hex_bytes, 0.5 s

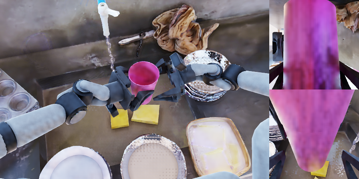R 57 646 390, -95 20 -26, -26 0 96, 89. L 25 612 379, 79 35 51, -54 1 84, 78. Camera 906, 0 86 50, 100 0 0

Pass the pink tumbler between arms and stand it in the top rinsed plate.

80680587B80080080002A80080080080080080033C
